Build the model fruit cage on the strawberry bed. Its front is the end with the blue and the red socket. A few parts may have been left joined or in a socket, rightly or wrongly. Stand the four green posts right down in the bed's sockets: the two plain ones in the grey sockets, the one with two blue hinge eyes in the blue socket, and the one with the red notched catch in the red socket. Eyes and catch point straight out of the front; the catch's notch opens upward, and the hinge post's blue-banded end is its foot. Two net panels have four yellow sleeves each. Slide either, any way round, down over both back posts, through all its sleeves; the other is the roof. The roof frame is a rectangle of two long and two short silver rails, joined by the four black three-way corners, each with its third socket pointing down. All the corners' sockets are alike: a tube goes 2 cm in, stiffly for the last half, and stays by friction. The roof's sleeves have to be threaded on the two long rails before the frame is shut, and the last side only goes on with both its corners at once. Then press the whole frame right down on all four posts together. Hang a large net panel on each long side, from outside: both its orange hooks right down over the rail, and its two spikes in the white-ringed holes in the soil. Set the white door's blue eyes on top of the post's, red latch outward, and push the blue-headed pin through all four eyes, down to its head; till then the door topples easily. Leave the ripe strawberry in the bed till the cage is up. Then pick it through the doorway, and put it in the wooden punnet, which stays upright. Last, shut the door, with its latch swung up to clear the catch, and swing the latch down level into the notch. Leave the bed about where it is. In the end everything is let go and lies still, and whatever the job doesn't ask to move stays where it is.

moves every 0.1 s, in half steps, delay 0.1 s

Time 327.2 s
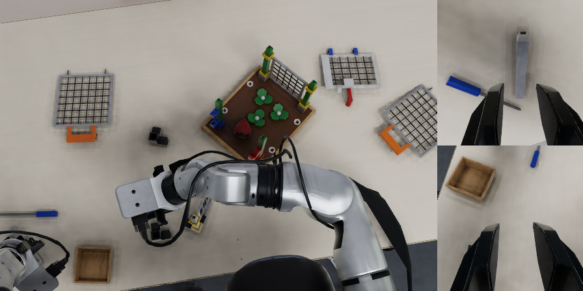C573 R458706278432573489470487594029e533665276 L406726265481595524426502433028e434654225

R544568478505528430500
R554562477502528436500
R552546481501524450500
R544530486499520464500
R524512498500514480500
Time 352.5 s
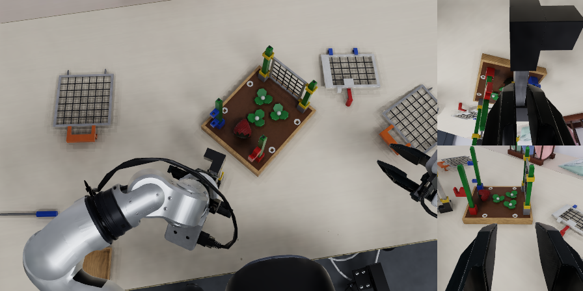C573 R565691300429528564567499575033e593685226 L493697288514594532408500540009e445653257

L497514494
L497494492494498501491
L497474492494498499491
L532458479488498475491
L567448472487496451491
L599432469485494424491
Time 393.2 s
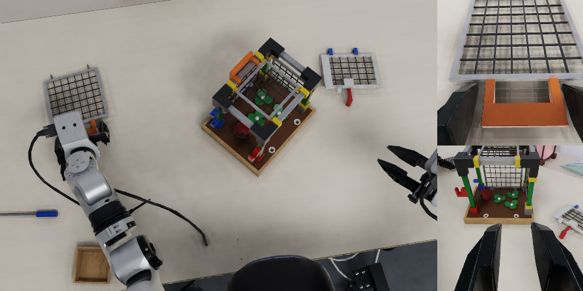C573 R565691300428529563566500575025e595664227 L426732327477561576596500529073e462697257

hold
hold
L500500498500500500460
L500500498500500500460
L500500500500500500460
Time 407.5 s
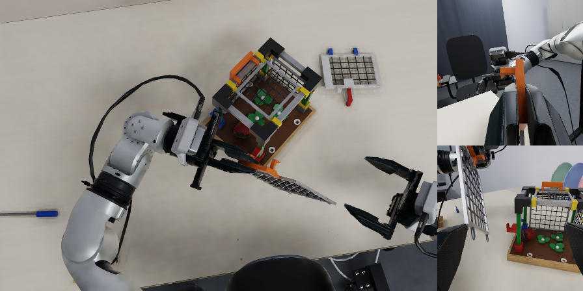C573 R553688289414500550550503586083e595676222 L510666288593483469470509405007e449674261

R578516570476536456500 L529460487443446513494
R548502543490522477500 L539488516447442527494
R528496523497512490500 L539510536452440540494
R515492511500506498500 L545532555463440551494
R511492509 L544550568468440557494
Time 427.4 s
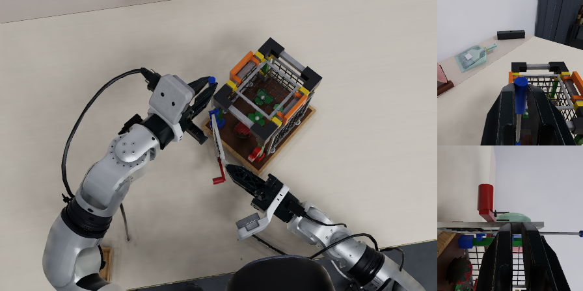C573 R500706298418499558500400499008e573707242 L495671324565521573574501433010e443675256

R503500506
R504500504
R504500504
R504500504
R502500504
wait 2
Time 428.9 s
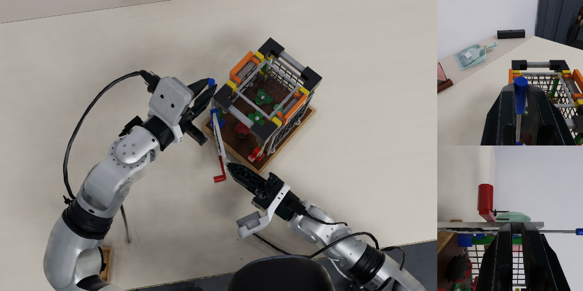C573 R500706299419499558500400499008e574707242 L495673324565520573575499433010e443677255

L500518500502500500490
L502518502
L502516502
L502516500
L500520500
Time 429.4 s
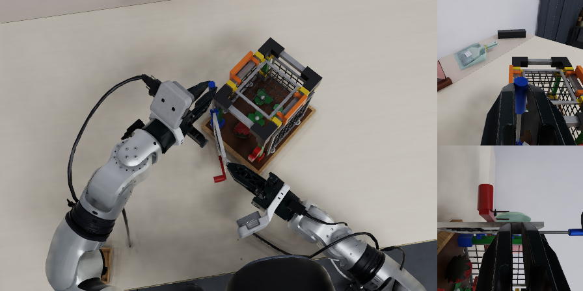C573 R500706299419499558500400499008e574707242 L494676325565519574575499434010e443679254

L502518500
L504516500
L502518500
L502520500
L502520500
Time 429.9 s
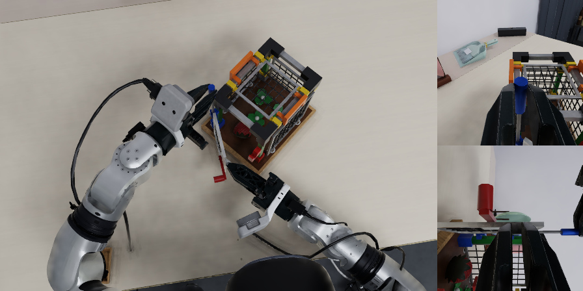C573 R500706299419499558500400499008e574707242 L494680325565519573575499434010e443680253

L502520500
L500518500
L500518500
L500520500
L502520500
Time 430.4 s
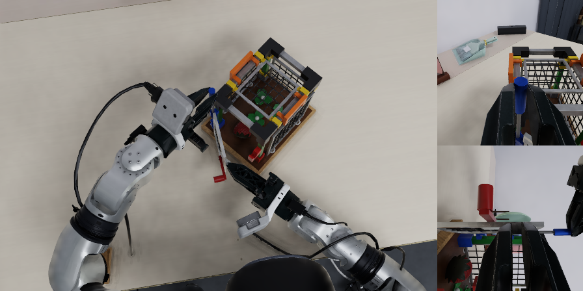C573 R500706299419499558500400499008e574707242 L494683325565519573575499434010e444682253

L502520500
L500520500
L500520500
L502520500
L502520500
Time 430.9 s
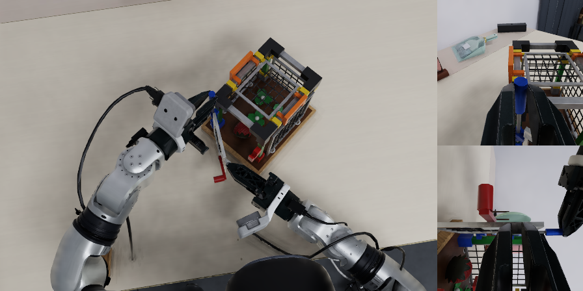C573 R500706299419499558500400499008e574707242 L494686325565519574575499434010e444684252

L500518500
L500520500
L500522500
L502520500
L502520500
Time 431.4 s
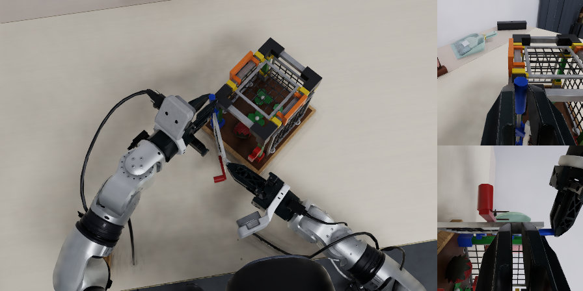C573 R500706299419499558500400499008e574707242 L494689325565519574575499434010e444686251

L502520500
L500520500
L500520500
L502520498
L502520498
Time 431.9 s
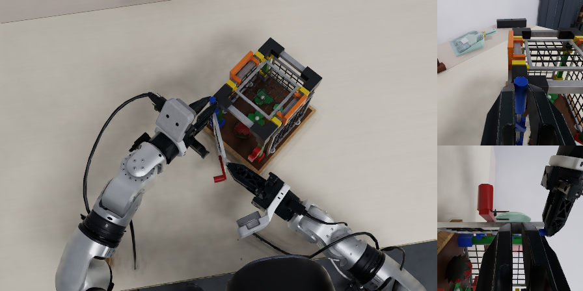C573 R500706299419499558500400499008e574707242 L494692325565519573575499434010e445687250

L502520498
L502520500
L500520500
L502520498
L502526498
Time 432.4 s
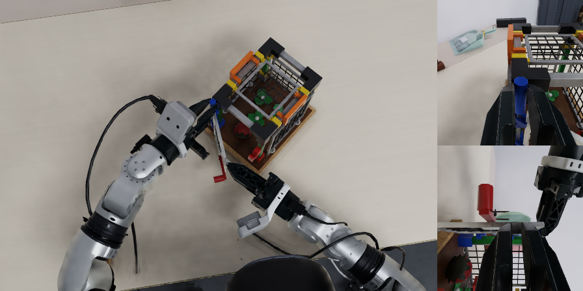C573 R500706299419499558500400499008e574707242 L495695325565518573575499433011e445688250

L502526498
L500526498
L500526498
L500528498
L500528498
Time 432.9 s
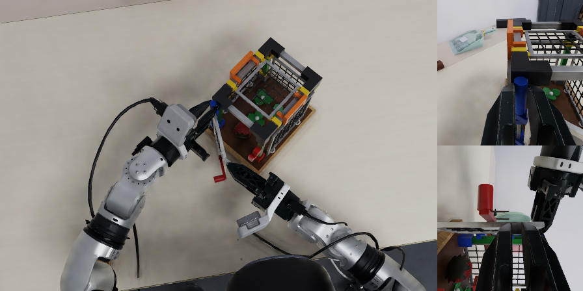C573 R500706299419499558500400499008e573707242 L495697325566516573574500433010e446690249

L500526498496500504491
L500500500500500500491
hold
hold
hold
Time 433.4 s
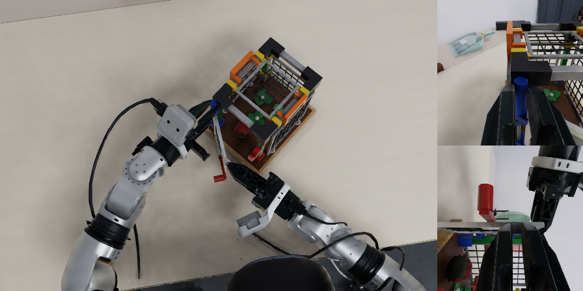C573 R500706299419499558500400499008e573707242 L495697325566515573574500433010e446690249

R500500498500498500509 L500504500500500502518
L500502498500500502518
L500500498500500500513
L500500496
L488496483
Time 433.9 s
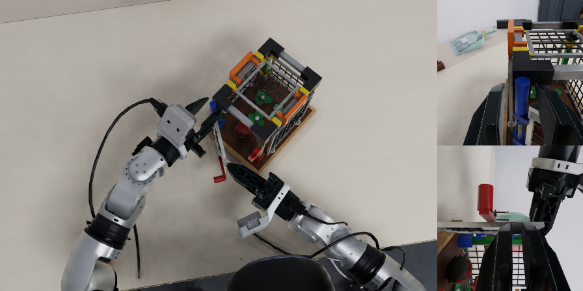C573 R500706299418499558500400499008e574706242 L495697325566516574575500433026e445689248

L475492469
L458486454500502500500
L453480445500506498500
L428476429498508500500
L409472417498510502500
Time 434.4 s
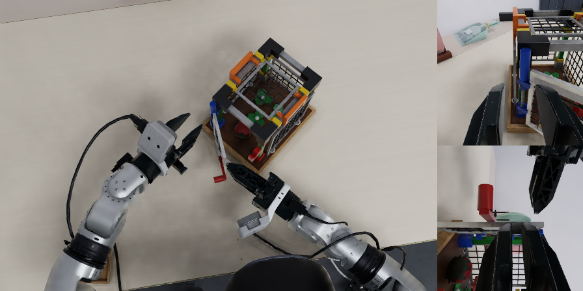C573 R500706299418499558500400499008e573707243 L483698314566521573574500433026e438684237

R486500499 L394466412498512504500
R470500495 L394460412498514502500
R452502495502502498500 L391456417500512502500
R442502494 L389456421502510504500e500454438
R438504500 L407454441508508505500e504480456
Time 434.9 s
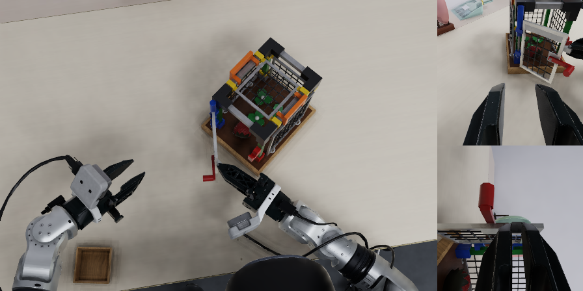C573 R493705298419499558501400499008e568709244 L458696292570531564569496427026e432670220

R439504506500504498500 L422460456508506505500
R441506512 L454476478506504505500
R442506519 L475490490
R445506525502502496500 L490498497
R447504529 L492500499
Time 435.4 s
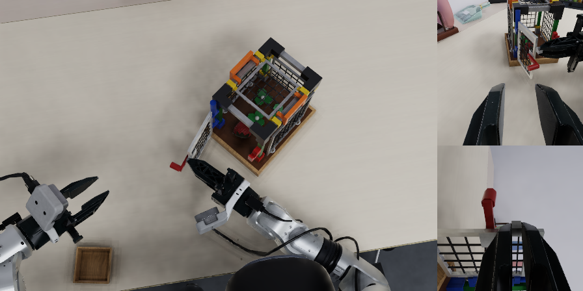C573 R480706302420499559501400499008e556711249 L449691287572529563566500425026e432668215

R453504534 L492502499
R456504536502504498500 L492502497
R467504531 L494502497
R475502528
R487500515
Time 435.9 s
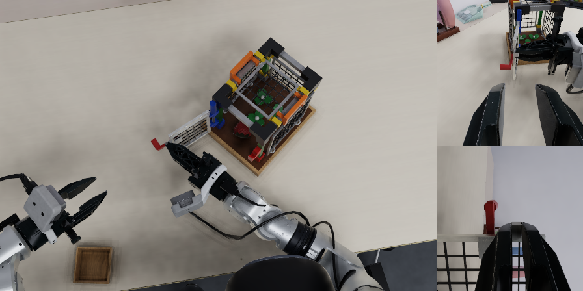C573 R473706309421499561500400498008e548709255 L448691287571529564566500425026e432668215

R493500507
R496498500
R496498500
R496498500
R496498500
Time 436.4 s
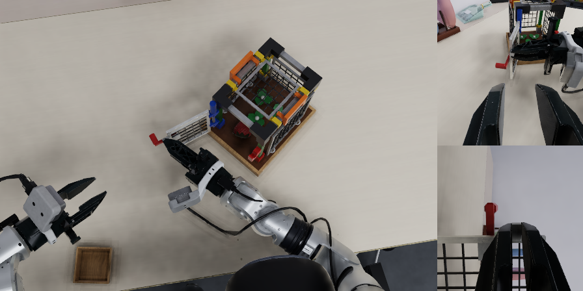C573 R472706310421499561500400498008e546708256 L448691287571529564567500425026e432668215

R496498500
hold
hold
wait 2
R498498498500498500518 L500500500500500500524
R498498498500500500518 L500500500500498500524
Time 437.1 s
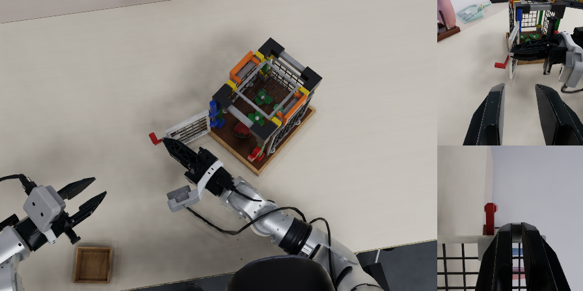C573 R471706311421499561500400498011e546708256 L448691287571529564567500425032e432668215

R502500498500500500510 L500500500500500500513
R504500496
R517500486
R533504475
R552496461496500502500
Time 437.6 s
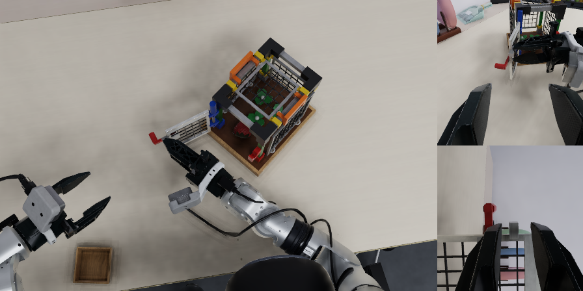C573 R473706309421499561500400499025e548708254 L448691287571529564567500426050e433668215

R559484451493500505500
R588466444476504516500 L540524520502492498500
R610452442461508526500 L581548540507484495500
R632444446450510535500 L614562549509480493500
R637442453448510539500 L620570548509480493500
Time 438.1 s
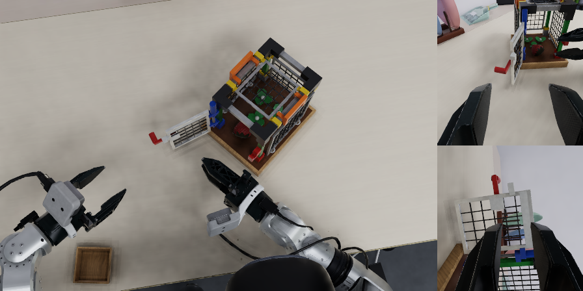C573 R495703297424505565512403521025e565711239 L458696293566524571573502432050e434675216

R642446461444510541500 L620576546507480493500
R642450467440510542500 L618582543505480492500
R645454478436512544500 L619584541502480496500
R648458484434512544500 L619582541502480498500
R653464497432514544500 L615578541504482498500
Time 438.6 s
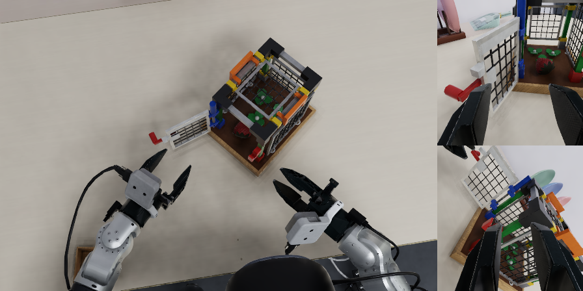C573 R524695292428514568539427556025e579704223 L481710304554515583584500445050e441693224

R656470505431514546500 L609576540506482501500
R657482523427516545500 L589562531506486501500
R656490533425516547500 L572544521506492503500
R625498542436516540500 L543522508
R596504543449514533500 L528504501
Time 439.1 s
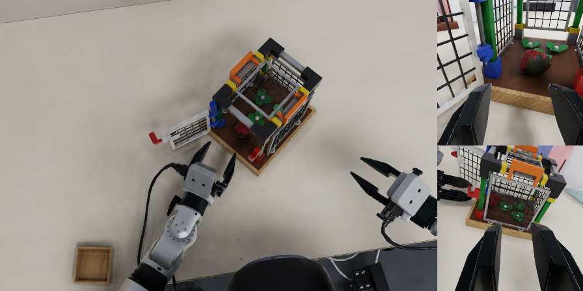C573 R556690296428525565561478576025e587695223 L499724313543513590590499457050e457707232

R554508525470510519500 L518494496
R527510509485506509500 L520490496504504498500
R510506499494502501500 L520488498504504498500
R508504499 L520488496504504498500
R508504499 L516490498
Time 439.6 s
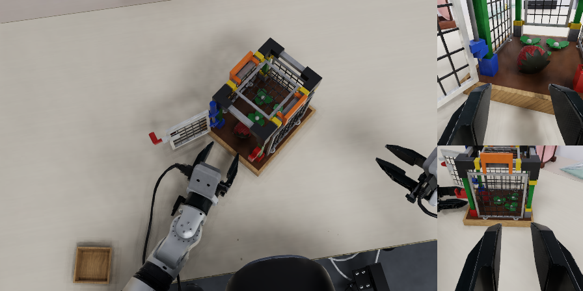C573 R564690300428528564566498575025e590691229 L500725313542513590591501458050e459708233

R508500499 L510492499
R506500499 L506496499
R504498500 L502498498
R504498500 L502498500
hold
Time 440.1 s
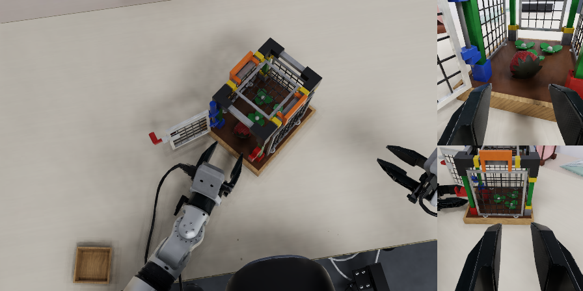C573 R565691300428529564566499575025e590691229 L502724312543511589590501456050e459708233

hold
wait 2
L511502513500514500500
L521502528500526498500
L522506538498524498500
L518510538496514498500
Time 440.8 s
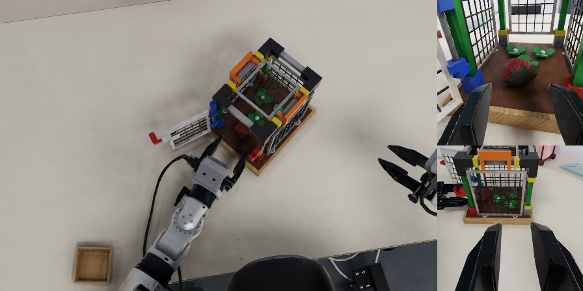C573 R565691300428529564566499575025e590691229 L505724316552510585585503447050e460707237

L513510535496504498500
L511510533
L505508529
L502504522
L499502514
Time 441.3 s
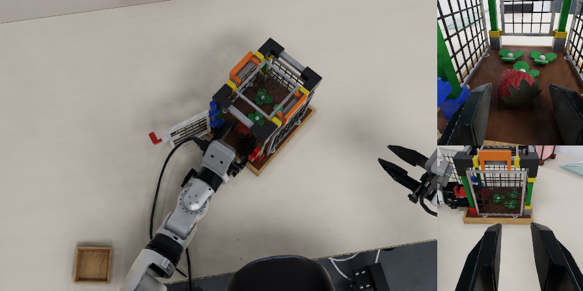C573 R565691300428529564566499575025e590691229 L510725323556512582582502443050e465706245

L495500508
L495498506
L495496506
L495496506
L496494504
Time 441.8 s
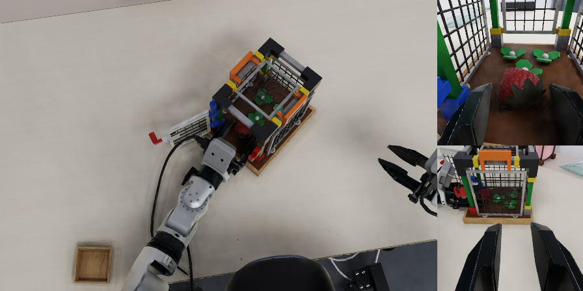C573 R565691300428529564566499575025e590691229 L510726323556512582583502444050e465706246

L496496504
hold
hold
hold
L500500500500500500495
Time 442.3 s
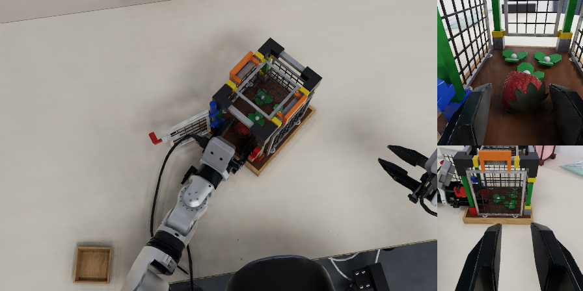C573 R565691300428529564566499575025e590691229 L509725324556511582583501444050e465706246

L500500500500500500495
L500500500500500500494
L500500500500500500494
L500500500500500500494
L500500500500500500494
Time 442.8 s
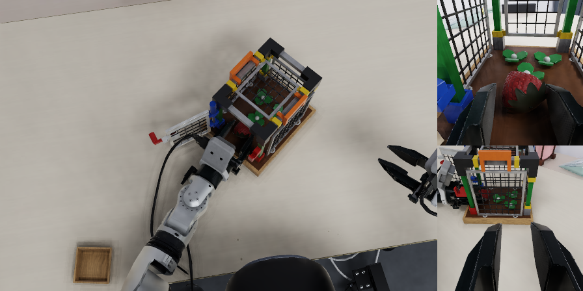C573 R565691300428529564566499575025e590691229 L509725324555511582583501444041e465706246

L500500500500500500494
L500500500500500500494
L500500500500500500494
L500500500500500500494
L500500500500500500494
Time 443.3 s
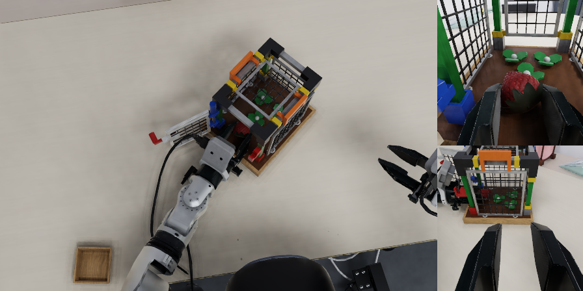C573 R565691300428529564566499575025e590691229 L509725324555511582583501444032e465706246

L500500500500500500495
L500500500500500500495
L500500500500500500507
hold
hold
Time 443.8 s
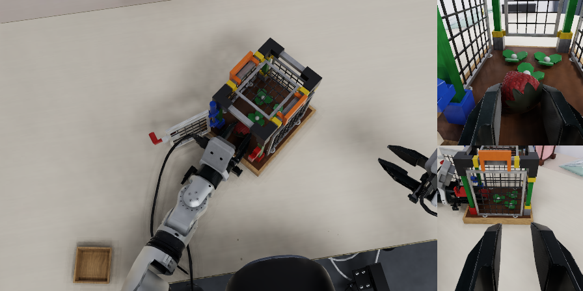C573 R565691300428529564566499575025e590691229 L509725324555511582583501444031e465706245

hold
L489492485
L481484470
L474482457
L474484453
L477476444493502505500
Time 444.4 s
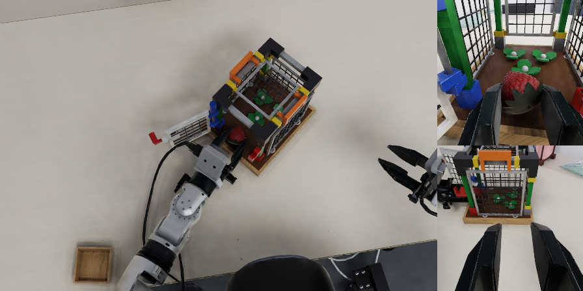C573 R565691300428529564566499575025e590691229 L506724318556511582583501444031e459706241

L482468434485502511500
L468460411465504527500
L452460391448506537500
L429474379442510543500
L419490378442510541500
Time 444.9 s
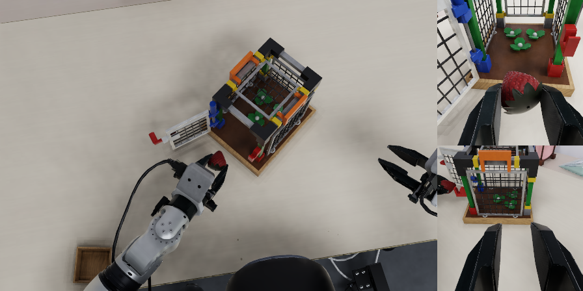C573 R565691300428529564566499575025e590691229 L495716302552538576582504442031e444696232

L400502388446508537500
L395502398451506533500
L388506407457504532500
L387502419463504529500
L380502432469506529500
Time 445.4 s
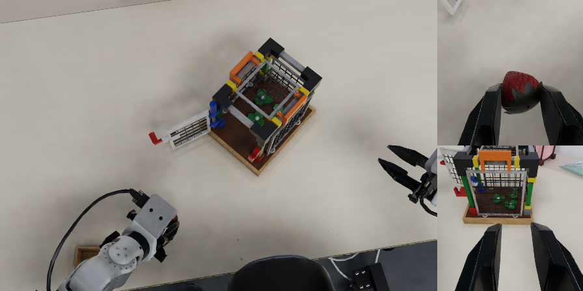C573 R565691300428529564566499575025e590691229 L473718275540579547577499437031e432672220

L364500449479506532500
L356506456481504534500
L354514454481502534500
L377514466485502527500
L400514472490502521500
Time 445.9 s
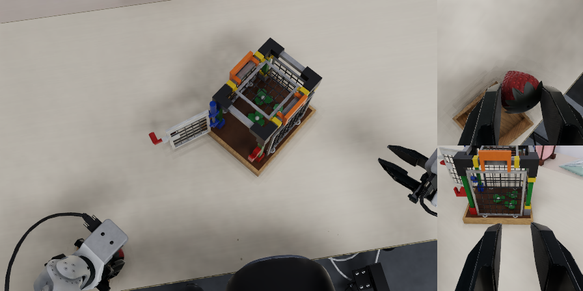C573 R565691300428529564566499575025e590691229 L448721260527593526575497434031e434664208

L439508486495500514500
L465504493497498510500
L480500496497498506500
L482500496497498506500
L482500496499498506500
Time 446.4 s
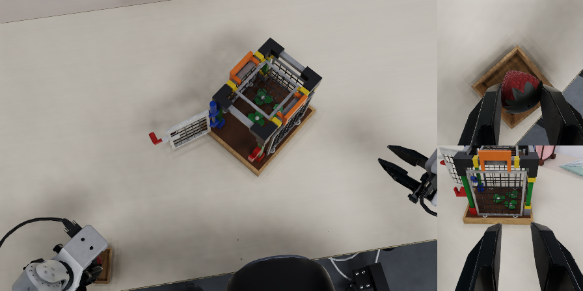C573 R565691300428529564566499575025e590691229 L440723258523594524574499433031e435663206

L484500496499498506500
L488500499
L492500499
L496500498
hold
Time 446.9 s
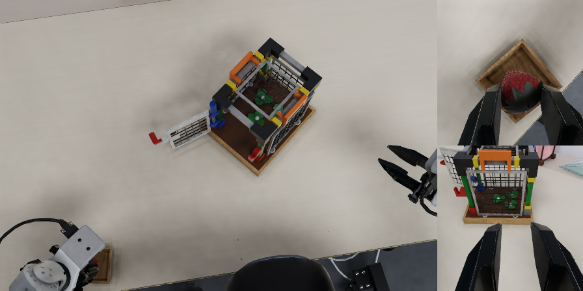C573 R565691300428529564566499575025e590691229 L438723258521595524574500433031e435663206

hold
hold
hold
L500512500
L502520500
L502524498
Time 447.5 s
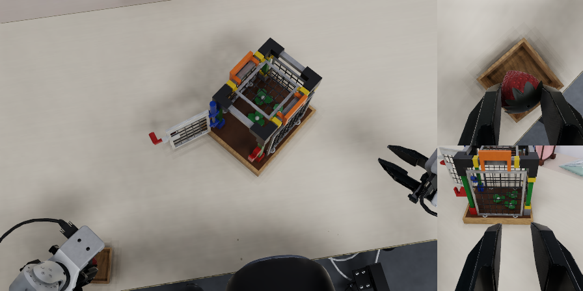C573 R565691300428529564566499575025e590691229 L438723258520595524574501433031e435663206

L502516498
L502514498
L502516500
L502518498
L502520498
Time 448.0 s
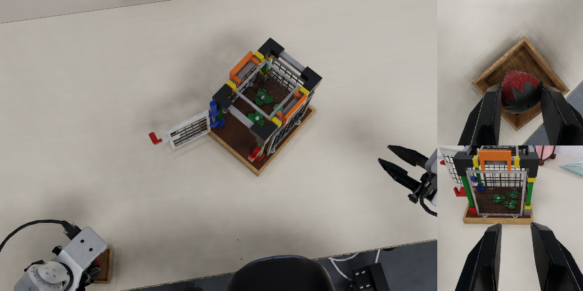C573 R565691300428529564566499575025e590691229 L438727258520595524574501433031e434664207

L502514498
L502508498
L502504498
hold
hold
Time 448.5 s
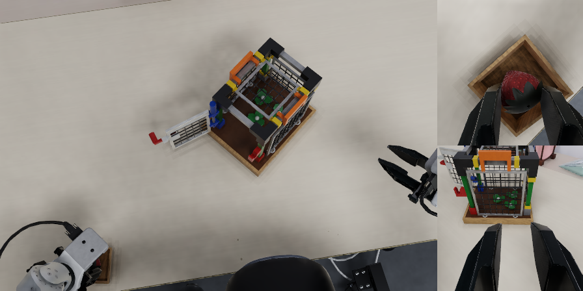C573 R565691300428529564566499575025e590691229 L438729257520595524574501433031e434664207

hold
hold
hold
L500500500500500498514
L500500500500500500509
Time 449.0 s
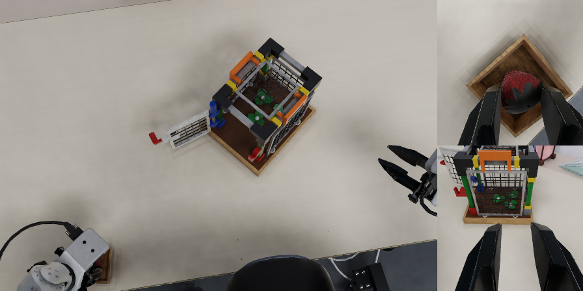C573 R565691300428529564566499575025e590691229 L438729257520595523574501433033e434664207

L502498500
L500496500
L498478498
L496460496
L499444508510504503500
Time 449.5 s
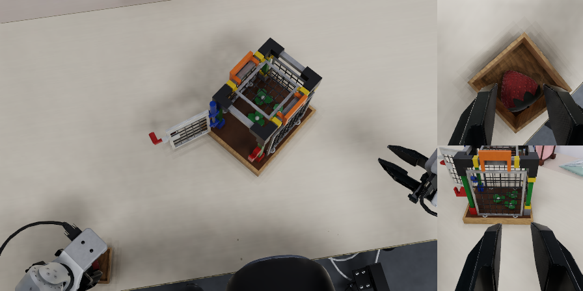C573 R565691300428529564566499575025e590691229 L438727257520595523575500433040e435664207

L504434522522510506500
L518434560549526515500
L532440587572540521500
L544450605588550522500
L550458603588552524500
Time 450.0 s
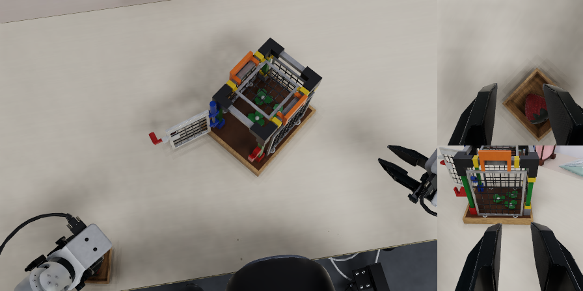C573 R565691300428529564566499575025e590691229 L441715267520585548563527427040e436666202

L555472600586554522500
L553480595586552522500
L554494590584552522500
L556504584582552522500
L557520580580552524500e515598592
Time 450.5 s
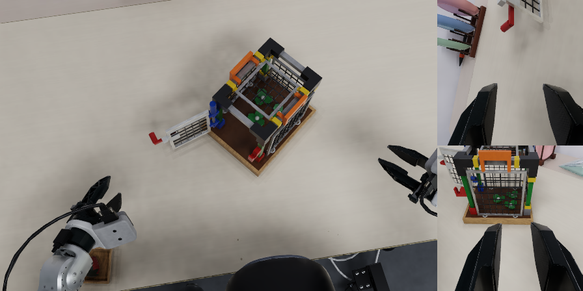C573 R565691300428529564566499575025e590691229 L452705295536533587524587457040e437681211

L557534576576552523500
L553548559562546522500
L544558544546540520500
L525548516521524514500
L510534499503512508500
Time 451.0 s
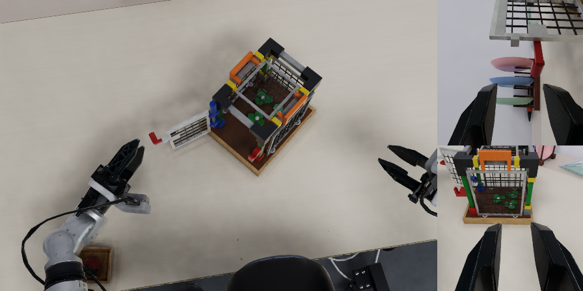C573 R565691300428529564566499575025e590691229 L462709311558497581504600500040e442694233

L505512492
L504498498
L506494501
L506494501
L506494503
L504494502
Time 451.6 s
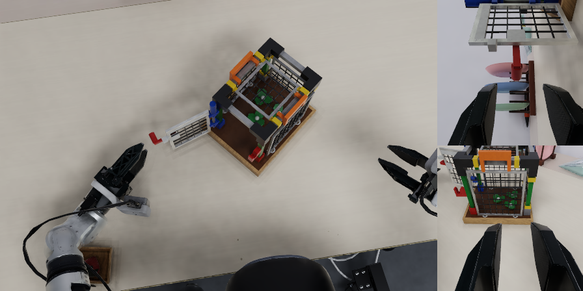C573 R565691300428529564566499575025e590691229 L462712310561499579502600500040e443695236

L502496502
hold
hold
hold
hold
